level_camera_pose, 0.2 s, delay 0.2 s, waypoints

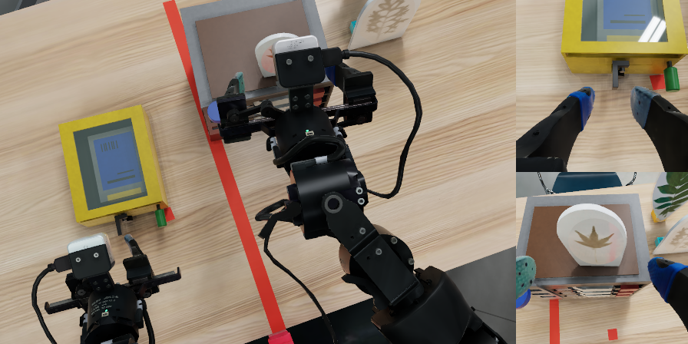R 30 603 253, -16 54 83, 98 0 19, 92. L -191 753 70, -19 64 75, 97 -1 26, 32. Camera 817, 0 98 22, 100 0 0
R508651313484554583598500519092 L452688267481564575597499526032

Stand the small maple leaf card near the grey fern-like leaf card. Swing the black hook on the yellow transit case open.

R506652318485554583598500518045 L450693271482565574597499525032
